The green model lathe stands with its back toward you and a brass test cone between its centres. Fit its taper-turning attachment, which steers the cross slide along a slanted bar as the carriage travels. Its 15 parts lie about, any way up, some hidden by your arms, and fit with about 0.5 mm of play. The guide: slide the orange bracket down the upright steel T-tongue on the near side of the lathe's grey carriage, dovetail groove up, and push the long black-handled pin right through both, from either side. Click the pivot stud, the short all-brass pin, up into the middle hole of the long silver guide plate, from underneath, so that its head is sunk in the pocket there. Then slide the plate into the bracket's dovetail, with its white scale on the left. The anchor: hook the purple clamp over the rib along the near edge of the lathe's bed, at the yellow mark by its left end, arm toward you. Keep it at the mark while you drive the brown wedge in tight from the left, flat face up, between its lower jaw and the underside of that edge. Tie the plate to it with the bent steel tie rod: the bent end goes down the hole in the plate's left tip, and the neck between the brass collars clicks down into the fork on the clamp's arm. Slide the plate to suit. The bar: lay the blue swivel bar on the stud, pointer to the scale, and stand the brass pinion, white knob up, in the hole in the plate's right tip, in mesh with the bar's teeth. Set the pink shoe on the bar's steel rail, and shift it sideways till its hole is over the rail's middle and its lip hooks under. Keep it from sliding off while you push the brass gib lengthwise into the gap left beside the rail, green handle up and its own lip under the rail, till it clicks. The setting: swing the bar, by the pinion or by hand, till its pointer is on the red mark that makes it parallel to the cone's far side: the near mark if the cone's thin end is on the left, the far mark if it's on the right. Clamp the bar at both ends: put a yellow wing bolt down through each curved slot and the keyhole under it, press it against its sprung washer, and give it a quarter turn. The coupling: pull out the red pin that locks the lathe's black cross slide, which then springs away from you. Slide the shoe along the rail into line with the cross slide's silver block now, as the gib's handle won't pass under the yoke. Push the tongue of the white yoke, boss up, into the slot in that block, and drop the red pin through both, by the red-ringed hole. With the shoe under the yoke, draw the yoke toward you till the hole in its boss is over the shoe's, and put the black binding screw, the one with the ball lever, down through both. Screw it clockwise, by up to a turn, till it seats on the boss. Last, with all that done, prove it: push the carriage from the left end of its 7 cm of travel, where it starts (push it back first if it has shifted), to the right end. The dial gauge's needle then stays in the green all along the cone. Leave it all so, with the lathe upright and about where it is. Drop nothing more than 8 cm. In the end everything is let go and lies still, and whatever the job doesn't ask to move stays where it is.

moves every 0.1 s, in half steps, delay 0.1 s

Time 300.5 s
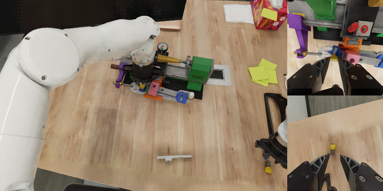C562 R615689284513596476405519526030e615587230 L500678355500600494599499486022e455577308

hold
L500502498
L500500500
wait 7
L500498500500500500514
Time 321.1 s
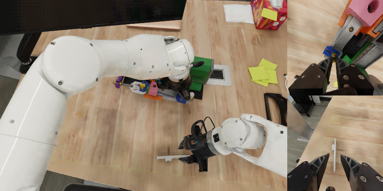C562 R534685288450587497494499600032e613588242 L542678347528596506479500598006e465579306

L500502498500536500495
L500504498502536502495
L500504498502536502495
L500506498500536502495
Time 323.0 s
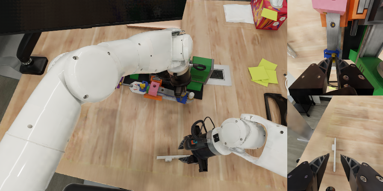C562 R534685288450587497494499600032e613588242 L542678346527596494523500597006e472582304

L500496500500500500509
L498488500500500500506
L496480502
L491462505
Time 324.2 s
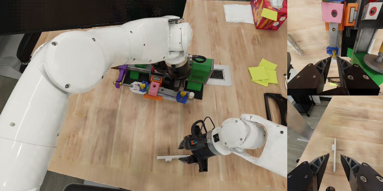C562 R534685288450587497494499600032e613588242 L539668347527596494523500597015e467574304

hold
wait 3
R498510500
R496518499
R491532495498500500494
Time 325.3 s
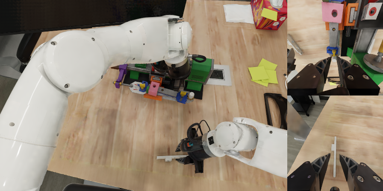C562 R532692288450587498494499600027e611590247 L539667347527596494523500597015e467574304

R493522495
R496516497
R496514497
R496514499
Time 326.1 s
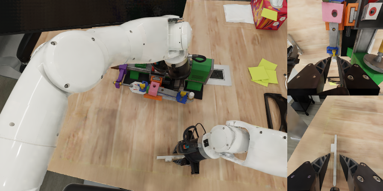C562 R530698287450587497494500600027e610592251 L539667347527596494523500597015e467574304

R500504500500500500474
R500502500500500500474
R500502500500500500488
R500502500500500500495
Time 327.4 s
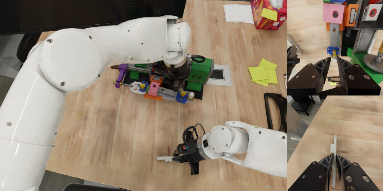C562 R530698287450587497494500600006e610592251 L538667346528596494523499597018e463572305

R496432519496506500495 L444462475518514486508
R486420548486516504495 L423448463527520476512
R480418571476526505495 L414442456535526470508
R476420582470530504495 L407440451537528469511
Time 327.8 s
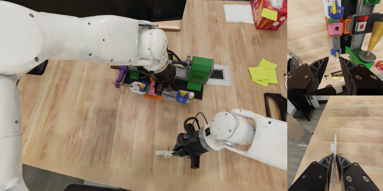C562 R528685291448585492503511599006e610588251 L526659342542591507532478592032e442560303

R475426574466532504495 L412442452539526469508
R474430570464532504495e474498550 L412446454535524470506e342498431
R474434568462534505495e474502548 L414448454531524472500e347518420
R471438562461536507495 L429454462523516477500
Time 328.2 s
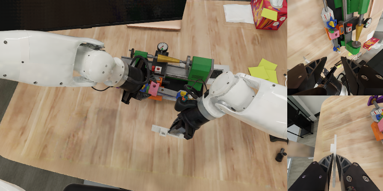C562 R524670306443580484526537589006e605586261 L508647334563575520541447574042e412554291

R473438560460534505495 L440462471516510484500
R474434566460534505495 L462474483511506489500
R470428570463534507495 L474484489505504493500
R468428570468530506495 L489492493
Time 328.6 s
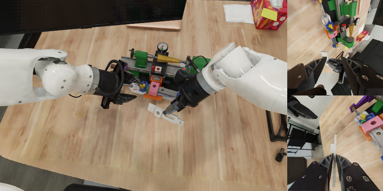C562 R519657318434572476545562564006e599585270 L497640329572566522540435565043e395557278

R468432568472526503495e444442551 L496498499
R465460547484516502495e449444543
R468478532498506498495
R471496510
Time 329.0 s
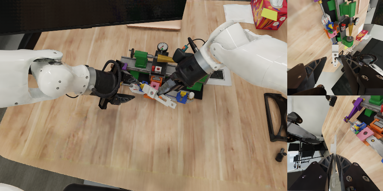C562 R513647328429566476552573544006e590579278 L496640328573565522540434564043e393558277

R480510498
R487508496e487482508
R494500497e489480505
R498492502
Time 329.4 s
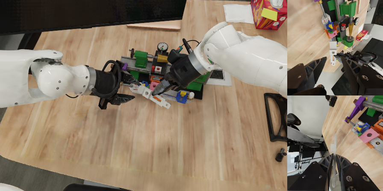C562 R510649328428565475552574543006e588578280 L496640328573565522540434564043e393558277

R496490502
R498494502
R498494502
R498496500
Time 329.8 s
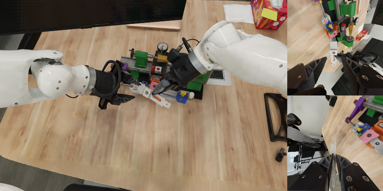C562 R509649329429566476552573544006e587576280 L496640328573565522540434564043e393558277

hold
hold
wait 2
L508508503
L519518506
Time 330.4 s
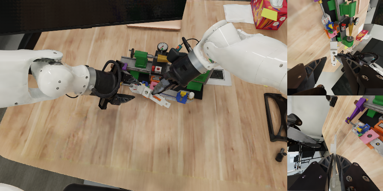C562 R509648329428566476552573544006e587576280 L497640328573565522540434564043e394558277

L523526509500500502500
L523526507
L519522506
L515516506
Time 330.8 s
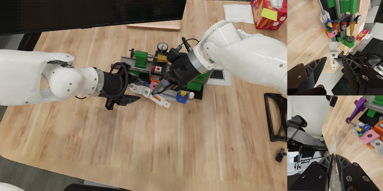C562 R509648328428566476552573544006e587576280 L501644329573565522540434563043e398558282

L511514507
L511512505
L511512505
L511510507
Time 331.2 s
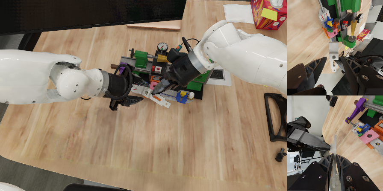C562 R509648329428565476552573544006e587576280 L503647330572565522540434564043e401558285

L507508505
L506506503
L506508503
L504506503500498502460
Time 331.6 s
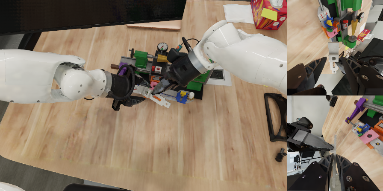C562 R509648329428565476552573544006e587576280 L505648331572565522540434564043e402559287

L500502504500498502460
L502500502500500500471
L502500500500500500473
L502500500500500500473
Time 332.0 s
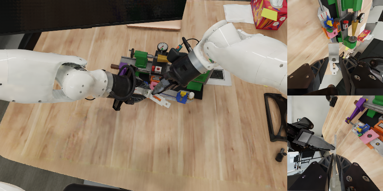C562 R509648329428566476552573544006e587576280 L505649331572566523540434564028e403559288

L502500500500500500473
L502500500
L500500500
hold
hold
R500500500500500500514
R500500500500500500510
R500500500500500500506
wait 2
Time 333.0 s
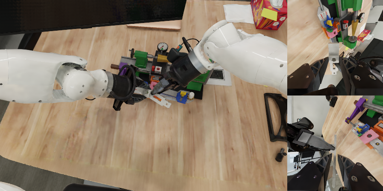C562 R509648329428566476552573544016e587576280 L505649331572566523540434564028e403559288

hold
R506494503
R513490504
R526480511
R536472514e492462497
R534474516e486456498
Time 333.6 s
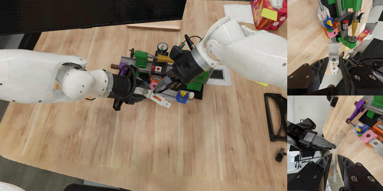C562 R512645329428565475551574543016e587575280 L505649331572566523540434564028e403559288

R526476515
R511486509
R506498503
hold
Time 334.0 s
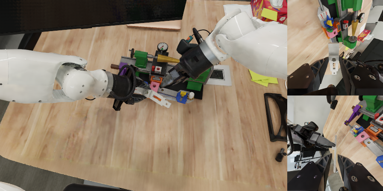C562 R516641331428565476552573544016e586569279 L505649331572566523540434564028e403559288

hold
R502504500
R502504500
hold
R501508510504500498505 L492506503
R500512518507500495505 L485514506
R497522539521500491507 L473526511494490501490
R495530555531500490505e479484509 L467532514490480499490
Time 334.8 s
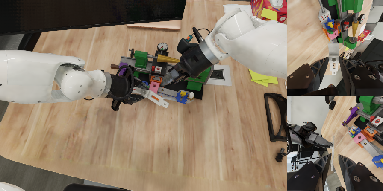C562 R517643334430569480554569548021e585569280 L503650332572566523539435565028e402560288

R494534563543502487507e486482504 L471526514484462498490
R497534571552502480505 L481518508476448499490
R492528567554500481507 L490512499473446497490
R496532567554500481505 L494510501475448497490e486530500
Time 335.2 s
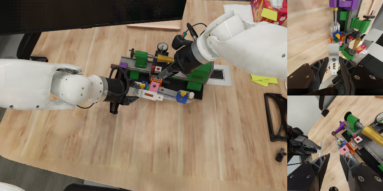C562 R516651349439579505562543566029e583567281 L497655335563569535516445582028e399563287

R496534567552502484500 L494510499473446497490e489536505
R494536567548502484500e505528507 L496508499473446495490
R494540551535500488500e497536512 L496508499473448497490
R495542539523500493500 L494510501473446497490
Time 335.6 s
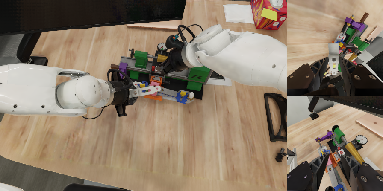C562 R516657364450579537566507575033e584570281 L495658336548576544478462590028e398568288

R496538521512500497500 L496508500475446497490
R497530506 L496510500475448497490
R498518500 L494508503475448497490e521526524
R498508500 L493508505473446497490e523524523
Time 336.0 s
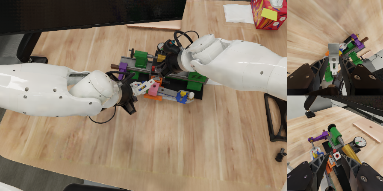C562 R516663368452577543566499575033e582574283 L492660337530584545442479579028e402571292

L494510503473446497490
L495510507475446497490
L493510507478448499490
L491510507478450499490
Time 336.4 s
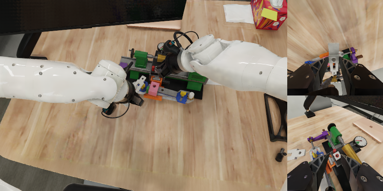C562 R516664368452577543566499575033e582574283 L489662337515592537414493551028e407574297

L493508505482460498490e516518512
L491508507486468498490e509520509
L496508502490478497490
L498504502494486499490
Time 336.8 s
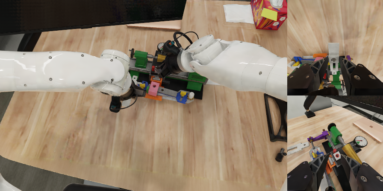C562 R515664368452577543566499575033e582574283 L487664338507596528403499526028e410576299

L502502500496494500490
hold
hold
hold
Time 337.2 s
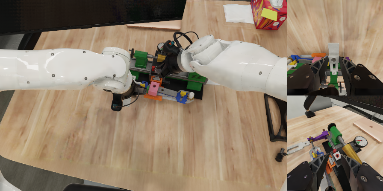C562 R515664368452577543566500575033e582574283 L487664339505596526402500522028e411577300

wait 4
R494506503500502500495
R489514507500502500495
R485522510500502500489
R485524512500502500492
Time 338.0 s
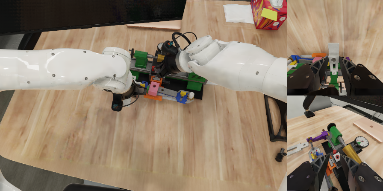C562 R514665369452577543567499574027e581575284 L487664339505596526402500522028e411577300

R487522508
R491514505
R493512505
R493510507
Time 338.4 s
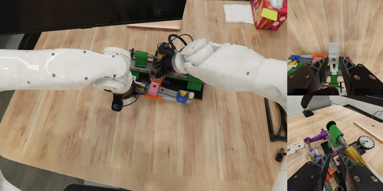C562 R512669371453577544567499574021e578578286 L487664339505596526402500522028e411577300

R493512507
R493510505
R494508503
R494508503
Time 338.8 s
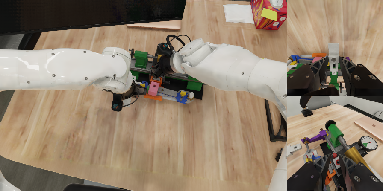C562 R511671372453577544567499574021e576580288 L487664339505596526402500522028e411577300

R496504502498500500479
R498504498498500500479
R500502498500500498490
R500502498500500498490
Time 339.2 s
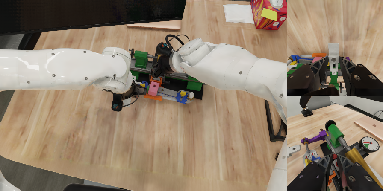C562 R510671373453577543567500574011e576580288 L487664339505596526402500522028e411577300

R500502498500500500490
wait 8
R502498498
R502494498
R502484500
R502478500
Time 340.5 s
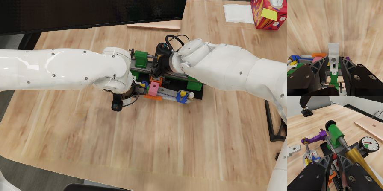C562 R510671373453577544567499574011e576580288 L487664339505596526402500522028e411577300

R502472502
R502468502
R502458504
R502450504
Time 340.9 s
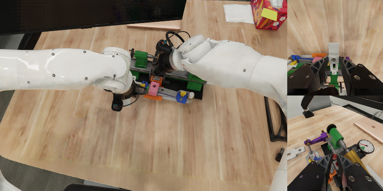C562 R510666372453577543567500574011e577577287 L487664339505596526402500522028e411577300

R503464506
R505482505
R504494501
R504494501
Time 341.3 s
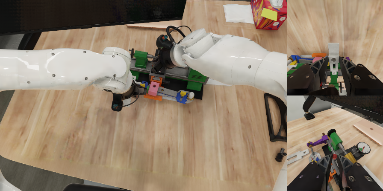C562 R510662372452577543567500574011e577575286 L487664339505596526402500522028e411577300

R504496503
R504496503
R502496504
R502498502
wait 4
R508494499 L508500503
R516490498 L519502506
